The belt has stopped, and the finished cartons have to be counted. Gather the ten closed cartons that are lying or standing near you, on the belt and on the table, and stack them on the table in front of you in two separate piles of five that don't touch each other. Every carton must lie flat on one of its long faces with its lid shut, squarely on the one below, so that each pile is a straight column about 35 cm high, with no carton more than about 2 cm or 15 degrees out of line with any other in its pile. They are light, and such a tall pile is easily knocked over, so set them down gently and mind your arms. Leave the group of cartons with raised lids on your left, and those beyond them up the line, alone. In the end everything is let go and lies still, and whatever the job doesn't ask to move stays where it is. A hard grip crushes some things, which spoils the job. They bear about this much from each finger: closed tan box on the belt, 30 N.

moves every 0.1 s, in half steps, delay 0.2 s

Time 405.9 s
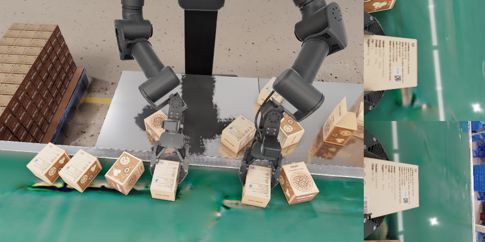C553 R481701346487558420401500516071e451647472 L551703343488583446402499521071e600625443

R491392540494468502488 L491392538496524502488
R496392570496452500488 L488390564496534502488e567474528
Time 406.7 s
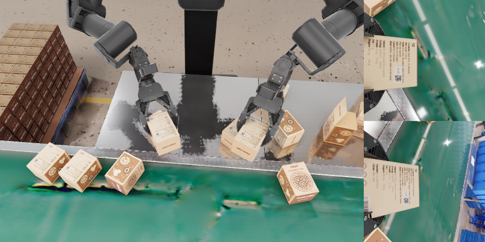C553 R480676381541557429413502451068e405632493 L544678376463582456423499564069e624615457

R490510574500486500500 L488510574500512500500
R493512548 L491510548
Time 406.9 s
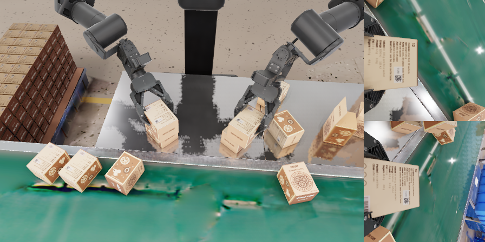C553 R478676391548557433419500441069e398625500 L543678386460582459428500570069e628613461

R498504520 L496504520
R500498504 L498500508e498508506
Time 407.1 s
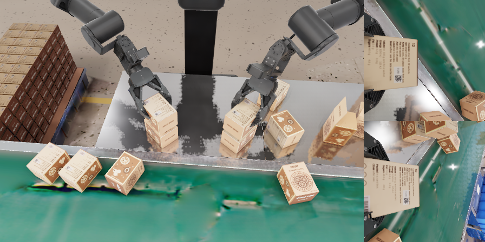C553 R477678396550557435420501440069e395623504 L542680391459582460430499571069e630613464

R500494496
R500494496 L496496500
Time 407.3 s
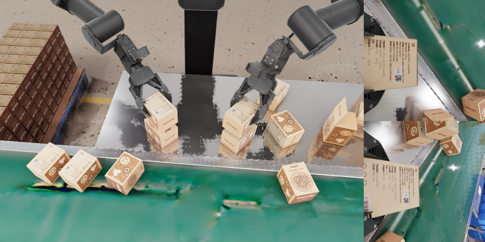C553 R477678397550558435420501440069e395622505 L542680392459582460430499571070e630613465

R500494496 L496496500
R500494496 L498496500
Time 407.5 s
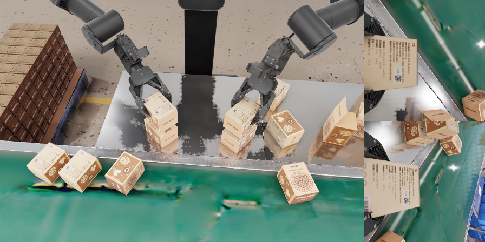C553 R477678397550558435420501440069e395622505 L542680392459582460430499571070e630613465

R500494498
hold
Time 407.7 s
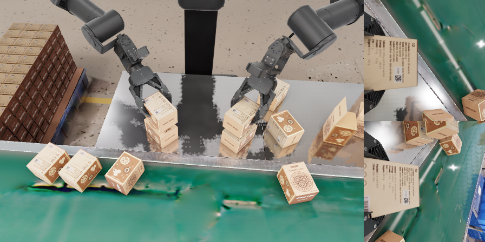C553 R477678397550557435420501440069e395622505 L542680393459582460430499571070e630613465

hold
hold
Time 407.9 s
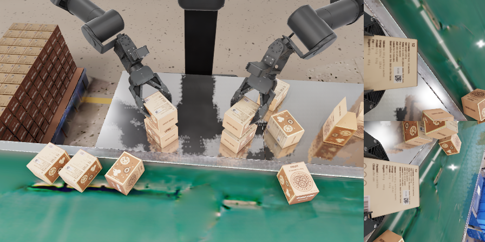C553 R477677397550557434420500440069e395622505 L542680392459582460430499571070e630613465

hold
R500504500 L500504500
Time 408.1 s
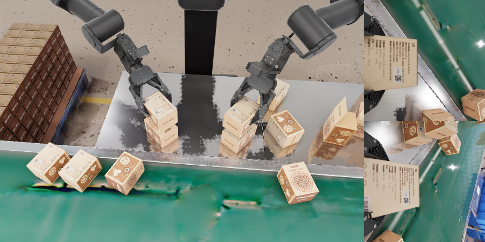C553 R477677397550557434420500440069e395622505 L542680392458582460430499571070e630613465

R500508502 L500508500
R500522504 L502520502500502500500
R500536506500498500500 L502532502
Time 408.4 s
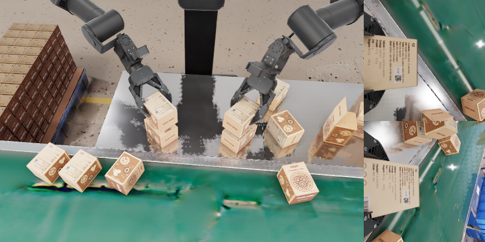C553 R477677397549557434420500440069e395622505 L542680392458581460430499571070e630614465

R502538506 L504534504
R502534506 L502530504
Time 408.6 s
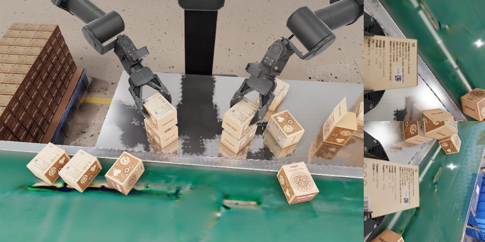C553 R477680397550556434420499440069e395623506 L542682392458581460431500572070e630614466

R502520504 L500520504
R502512504 L500512502
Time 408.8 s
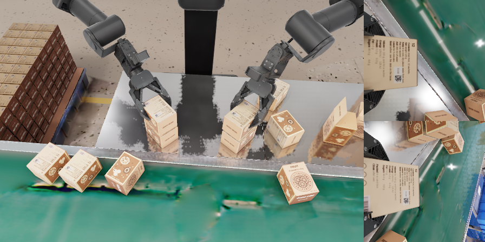C553 R477683397550556434420499440069e396624506 L542685392458581460430500572070e630615466

R502506502500500500527 L502506500502502500526
R504506504502500500527 L500504500500502500526
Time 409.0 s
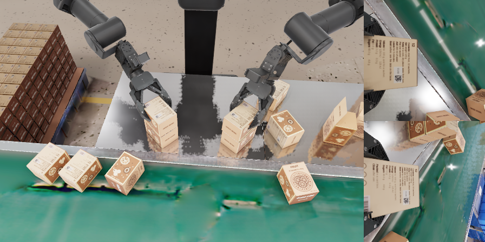C553 R477684397550556434420499440069e396625506 L542686393458581460431499572070e629615466

R500492508502500500522 L506494502500500498521
R496480510502498500509 L510486508502500498509
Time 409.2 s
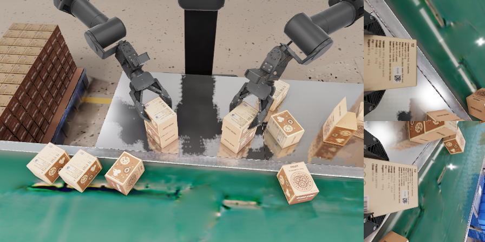C553 R477684397550556434420499440086e396624506 L542686392457581460431499573087e629615466

R488450512500502500500 L518460514
R482430518500506500500 L524440517
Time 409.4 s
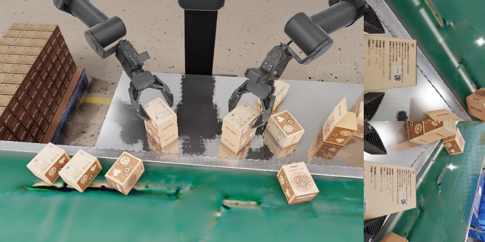C553 R477682398550556434420500439095e395623506 L542685394457582461431499573095e630614466

R460426499500518502500 L537446529500498498500
R435436480502530502500e490484512 L545460543500496496500
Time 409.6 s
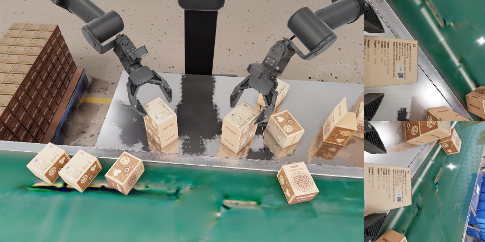C553 R475674399549556433419500442095e393619507 L544679396457582462431498573096e633610468

R409460452500546502505e510518512 L562486567504496494505
R392480437500558500505 L572504584508496492505
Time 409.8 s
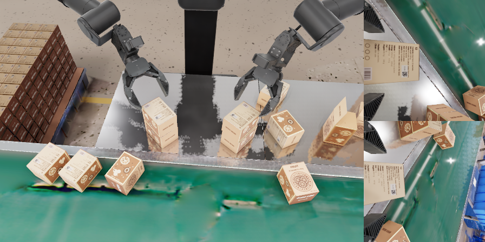C553 R468668397541557428413500451095e392617508 L549674399459582461430499571096e637603471

R388508433502564498500 L580522596510494490500
R388518427500568498500 L578530598510494490500
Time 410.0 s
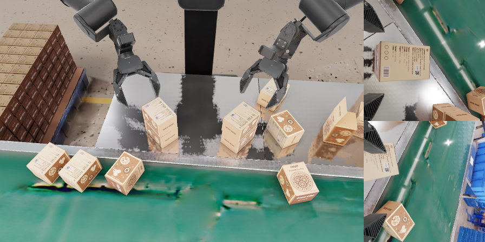C553 R457666391524557421405500470098e394620508 L555674407461584461429499570099e641593477

R398536430502566498500 L578538602512494490500
R404544432502564496500 L578540602514494490500
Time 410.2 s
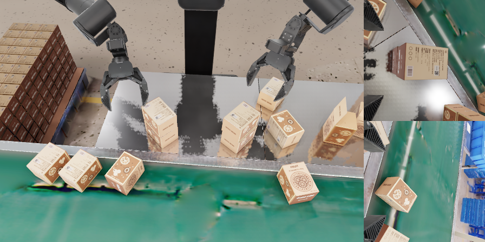C553 R444667383503556417400499495099e399627506 L563675415464585462427500569101e643580482

R408554432500560498500e595576446 L578542602512494492500
R410562432500556498500e595564440 L576544598510494492500e482422514
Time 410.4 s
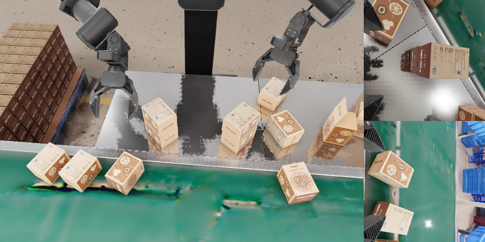C553 R433671376484557419402500519099e407635502 L570679424468588464426500567101e643569486

R429566444502542496500 L566542588510496494500
R437560450502528498500 L556538577510496496500
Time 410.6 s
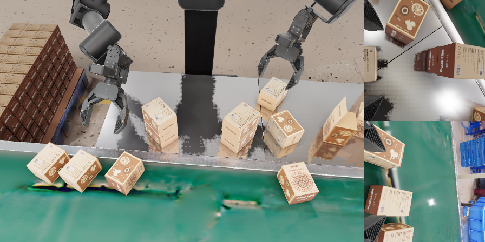C553 R423677370468556424408500539099e415641497 L577682433470589465425501566101e641561487

R461548467502512498500 L539530551506496498500
R479534478 L529526531
